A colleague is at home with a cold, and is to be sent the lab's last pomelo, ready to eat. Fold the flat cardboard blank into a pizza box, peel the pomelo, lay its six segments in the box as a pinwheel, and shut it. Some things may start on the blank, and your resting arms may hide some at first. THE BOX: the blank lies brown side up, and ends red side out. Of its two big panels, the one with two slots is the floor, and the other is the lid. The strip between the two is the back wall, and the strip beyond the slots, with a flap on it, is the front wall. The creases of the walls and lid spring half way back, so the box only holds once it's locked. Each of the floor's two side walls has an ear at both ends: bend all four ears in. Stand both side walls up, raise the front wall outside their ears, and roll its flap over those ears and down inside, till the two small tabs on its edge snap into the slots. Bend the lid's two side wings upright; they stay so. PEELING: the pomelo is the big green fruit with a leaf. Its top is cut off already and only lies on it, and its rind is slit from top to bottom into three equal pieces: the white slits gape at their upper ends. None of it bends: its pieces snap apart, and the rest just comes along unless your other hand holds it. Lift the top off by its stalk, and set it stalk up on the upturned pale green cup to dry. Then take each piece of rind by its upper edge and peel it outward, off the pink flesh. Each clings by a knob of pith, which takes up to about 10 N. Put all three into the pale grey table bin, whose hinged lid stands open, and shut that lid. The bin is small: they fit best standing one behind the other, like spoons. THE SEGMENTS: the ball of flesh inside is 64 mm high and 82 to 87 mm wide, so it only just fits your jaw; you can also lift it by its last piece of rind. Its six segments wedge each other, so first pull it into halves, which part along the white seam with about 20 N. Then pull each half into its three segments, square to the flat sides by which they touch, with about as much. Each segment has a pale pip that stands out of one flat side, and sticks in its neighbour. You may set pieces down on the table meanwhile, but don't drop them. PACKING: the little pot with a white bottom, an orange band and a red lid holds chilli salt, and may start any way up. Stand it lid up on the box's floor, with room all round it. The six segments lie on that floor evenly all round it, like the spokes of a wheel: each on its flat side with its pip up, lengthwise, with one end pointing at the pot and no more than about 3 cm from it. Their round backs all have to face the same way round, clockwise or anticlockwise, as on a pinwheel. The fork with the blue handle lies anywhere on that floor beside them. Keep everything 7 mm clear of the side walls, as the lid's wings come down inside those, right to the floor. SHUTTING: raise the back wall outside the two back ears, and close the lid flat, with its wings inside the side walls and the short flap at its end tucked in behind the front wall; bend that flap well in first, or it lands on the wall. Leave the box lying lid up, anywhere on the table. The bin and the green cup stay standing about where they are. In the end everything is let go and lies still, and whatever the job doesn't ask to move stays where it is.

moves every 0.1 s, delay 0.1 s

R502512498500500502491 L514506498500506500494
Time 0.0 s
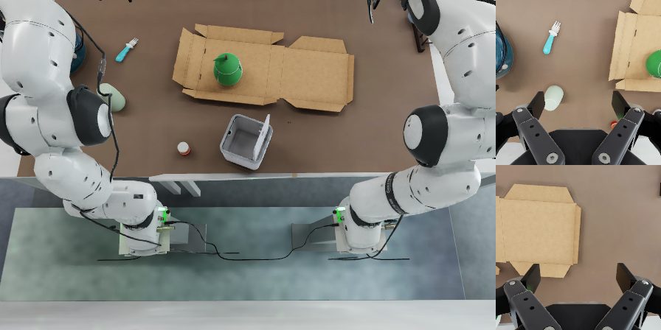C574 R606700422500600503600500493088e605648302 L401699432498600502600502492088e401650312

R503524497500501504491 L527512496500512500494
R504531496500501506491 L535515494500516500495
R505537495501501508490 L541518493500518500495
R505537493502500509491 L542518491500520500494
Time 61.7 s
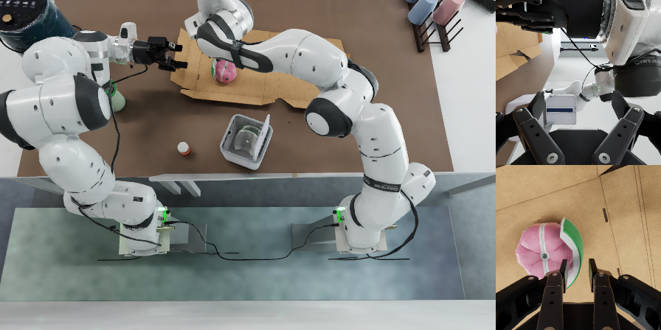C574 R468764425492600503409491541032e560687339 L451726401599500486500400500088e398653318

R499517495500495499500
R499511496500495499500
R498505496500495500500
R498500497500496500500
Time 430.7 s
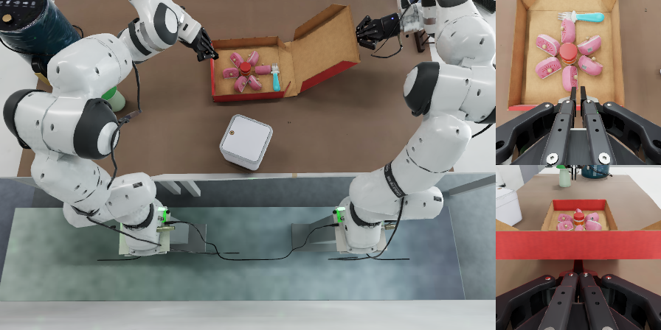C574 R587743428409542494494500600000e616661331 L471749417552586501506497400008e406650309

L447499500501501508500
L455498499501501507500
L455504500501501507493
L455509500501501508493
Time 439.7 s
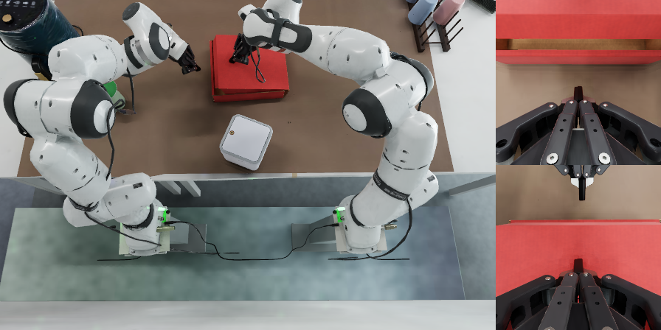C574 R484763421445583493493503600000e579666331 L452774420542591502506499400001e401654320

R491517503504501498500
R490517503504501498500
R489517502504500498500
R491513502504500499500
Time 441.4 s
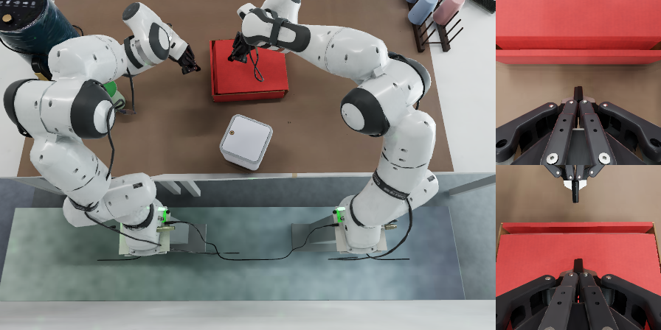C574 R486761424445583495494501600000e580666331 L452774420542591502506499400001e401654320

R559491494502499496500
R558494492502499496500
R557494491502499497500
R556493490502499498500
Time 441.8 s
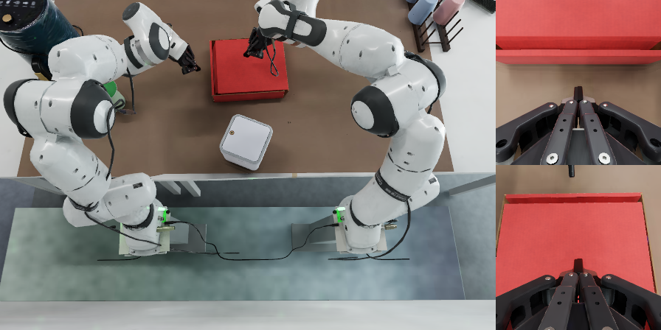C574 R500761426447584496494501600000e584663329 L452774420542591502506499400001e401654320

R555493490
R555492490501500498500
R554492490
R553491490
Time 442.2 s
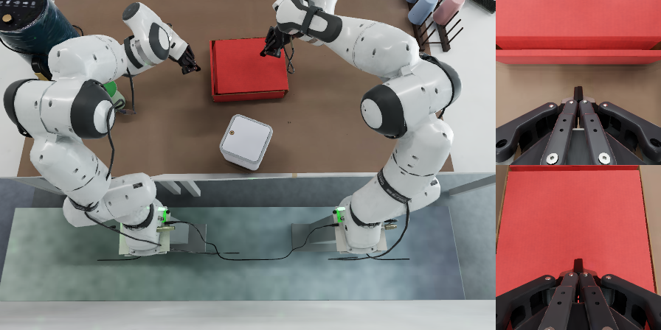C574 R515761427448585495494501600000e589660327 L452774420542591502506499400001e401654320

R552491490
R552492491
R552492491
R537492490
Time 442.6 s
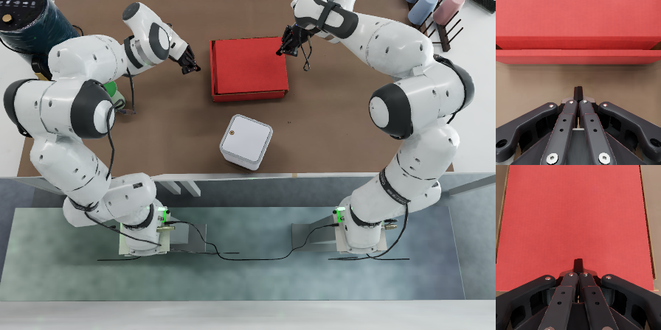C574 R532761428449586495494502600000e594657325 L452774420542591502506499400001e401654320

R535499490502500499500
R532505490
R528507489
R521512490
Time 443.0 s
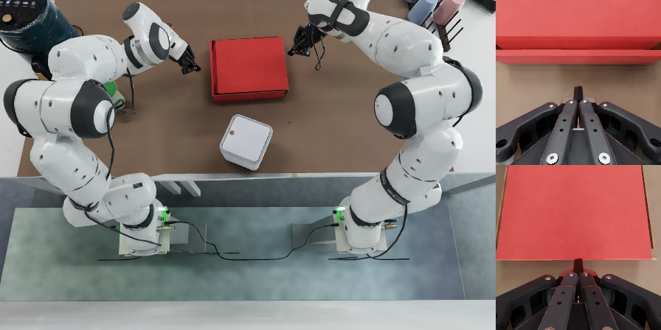C574 R541763428449586495493502600000e596657324 L452774420542591502506499400001e401654320

R513514491
R507515493
R504512495
R503512498
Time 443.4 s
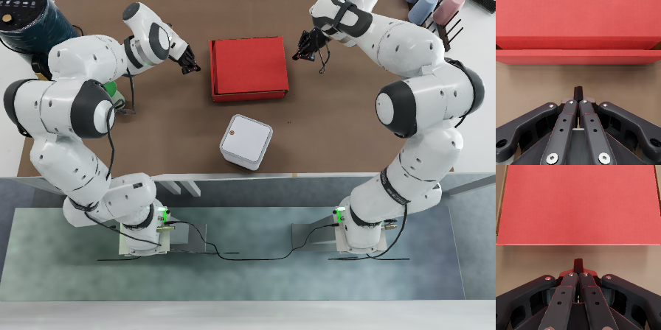C574 R545768426449586494493503600000e597657325 L452774420542591502506499400001e401654320

R503512499
R502512500
R502511500
R501511500
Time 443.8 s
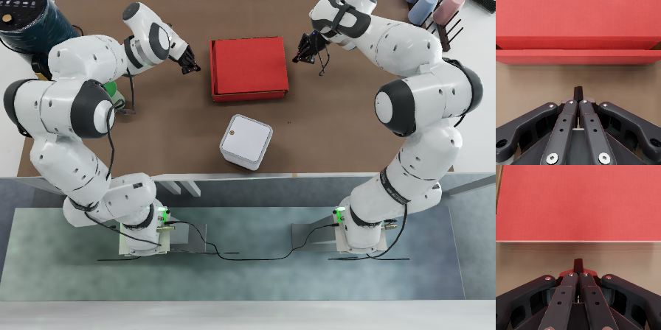C574 R545770426449586494493503600000e596657326 L452774420542591502506499400001e401654320

R501511500
R501510499
R501507499
R500504499
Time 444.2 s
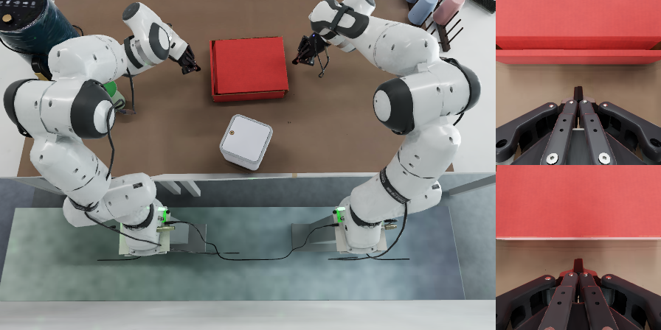C574 R545774426449586494493503600000e596658327 L452774420542591502506499400001e401654320

hold
R500500499503500499500
hold
R499498497
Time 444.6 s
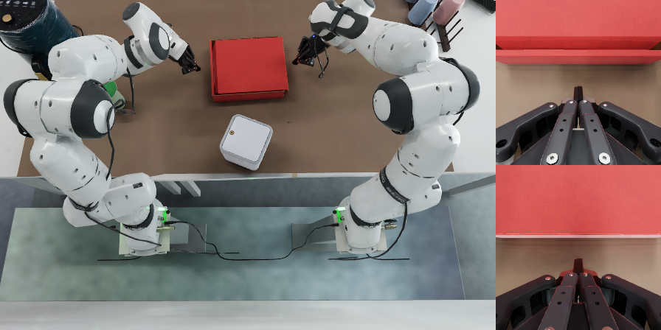C574 R546775426449586495493501600000e596658327 L452774420542591502506499400001e401654320

R499498498
R499497498
R499497497
R500498497
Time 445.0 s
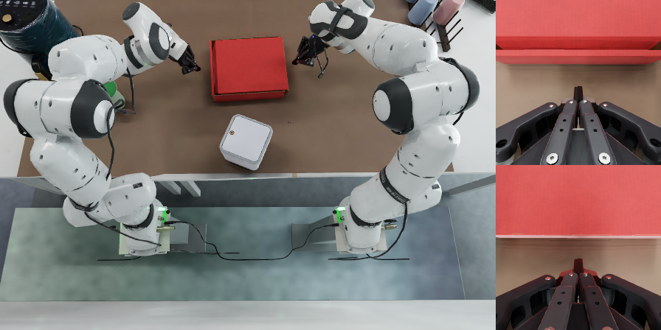C574 R545775426450586496493501600000e596658327 L452774420542591502506499400001e401654320

R500498497
R500497497
R495498497 L506501500
R490498497 L512503501
R486499497 L519504502
R483500497 L523506503
R484500497 L525508504
R486500498 L526510505
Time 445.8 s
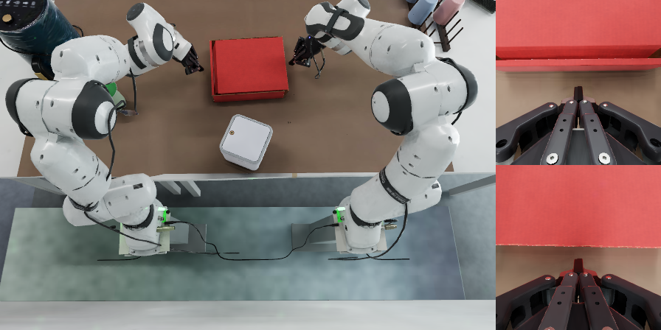C574 R541775426449586496491499600000e595658327 L456774420542591503505500400001e402654320

R488501499 L521509506
R488501499499503500500 L517508506
R488501500499504500500 L513506506
R487501500498504499500 L512505505
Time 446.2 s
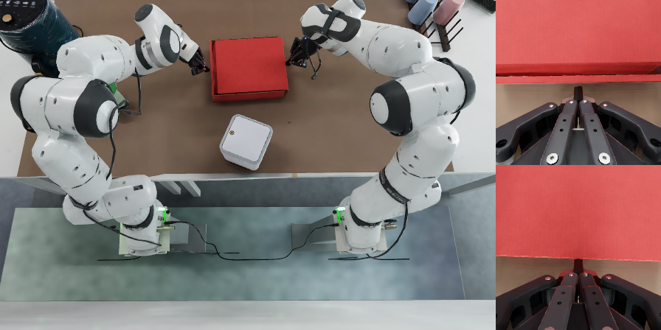C574 R538774425449586496491499600000e594658327 L461775420542591502505500400001e403655322

R485501499498503499500 L512505505
R483501499498503499500 L512505504
R482501499498502499500 L512504504
R479501499 L512504504
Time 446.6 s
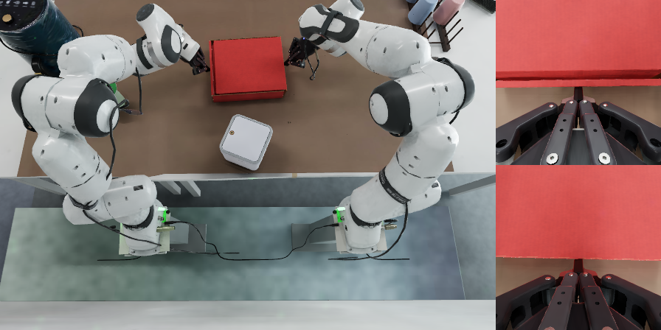C574 R537774425449586497492499600000e594658327 L461775420541591503505500400001e403655322

R480501499 L512504504
R482501499 L513504504
R484501499 L513504504
R486501499 L513504503
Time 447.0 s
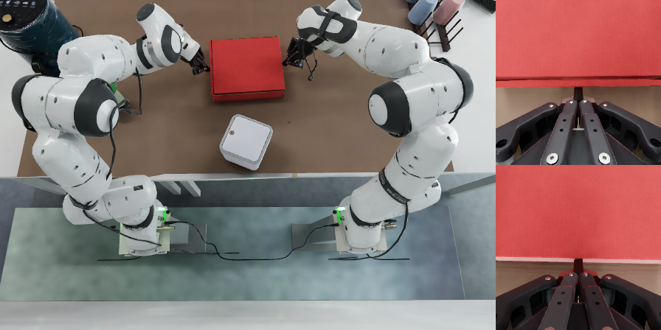C574 R535774425449586497492499600000e593658326 L461776421541591502506500400001e403655322

R488501500 L512504503
R489501500 L513503503
R503500501 L499502502
R517499502 L485501501
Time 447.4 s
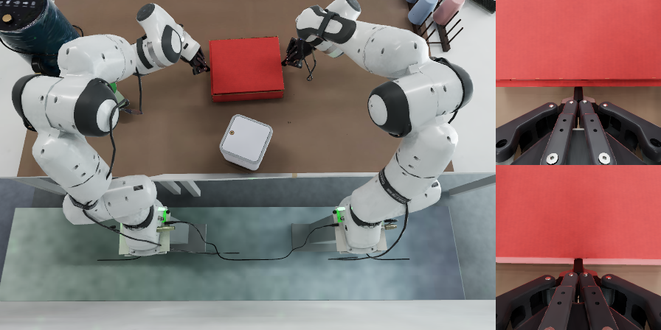C574 R535774425449586497493499600000e593658327 L461776421541591503506500400001e403655323

R529491502498501500514 L472493500499500498514
R542484503498501500505 L461485499499500498505
R541482502499500500505 L465484496
R540462501500499500508 L468464494500501498507
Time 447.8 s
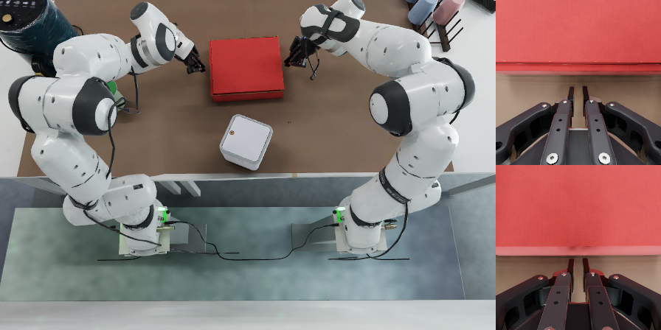C574 R539774426449586497495500600009e594658326 L454775422541591503507500400009e402654322

R538444498500498499514 L473446492500501498515
R538430497500498499530 L473431491500501498528
R541422496500498498517 L471423490500501498515
R543422495499500497530 L470422490501501498528
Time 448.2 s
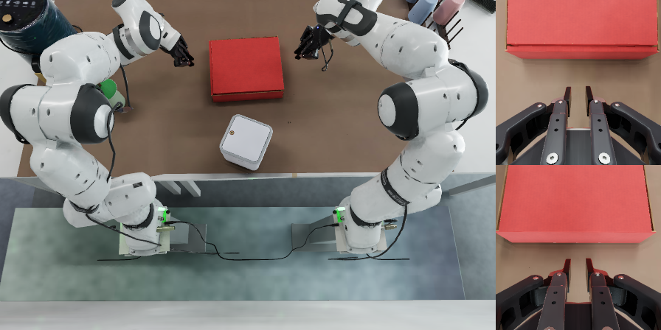C574 R547760428447585497493499600026e598655321 L445762422541591502506499400029e402651315

R544424495498501497517 L470424490501501498515
R534448495498501497515 L480447491501501497514
R525471495498501497500 L490470492500501497500
R517491495497501496500 L499489494500501496500
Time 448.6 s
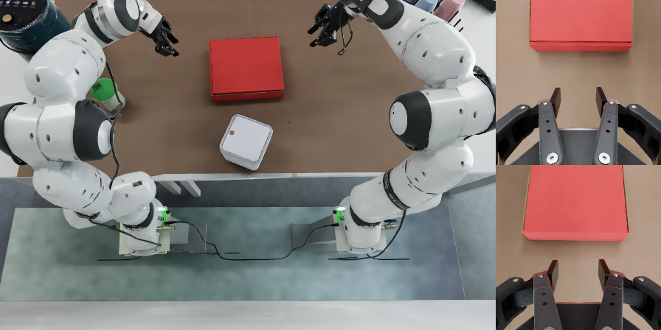C574 R555740428447585498493497600050e601651314 L437742421539592503507500400050e404648304

R514501495497501496500 L503498495499501496500
R513501495497501496500 L503500495499501496500
R513501496497501496500 L503500495499501496500
R513501496497501496500 L503500496499501496500
R513501496497501496500 L503500496499501496500
R513501496497501496500 L503500496499501496500
R512501496497501496500 L503500496499501496500
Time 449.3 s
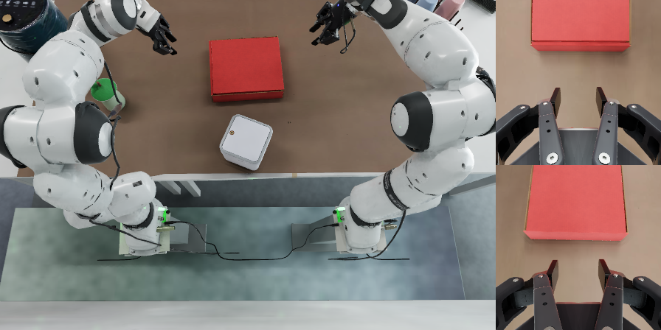C574 R557739427448585498492498600050e601651313 L436740421539592503507501400050e404648303

R511500497498501497500 L503500496499501496500
R508498499 L502500496500501496500
R507497499 L500500497
R506497499 L498500498
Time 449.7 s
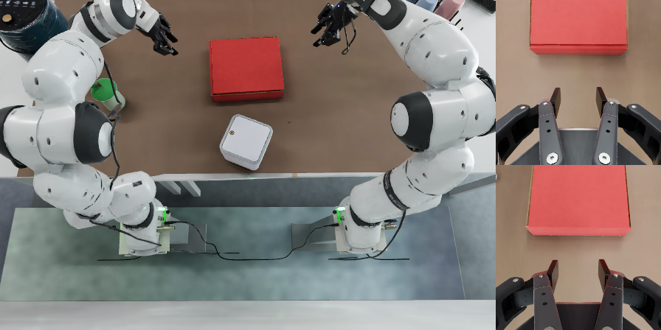C574 R558739427449586497493499600050e601651313 L437740420541591503507500400050e404648303

R506497499 L498500498
R506497499 L499500498
R506497499
R505497499 L499500498
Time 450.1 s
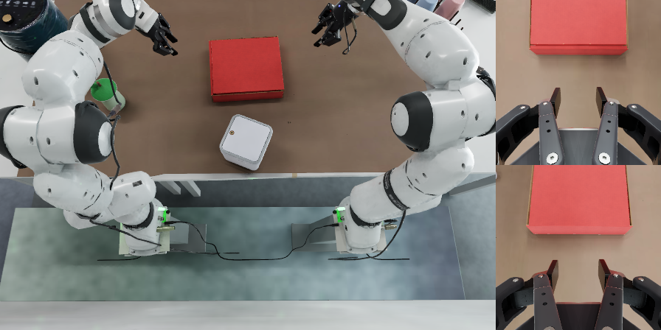C574 R558739427450586497493500600050e601651313 L437740420542591503506500400050e404648303

done
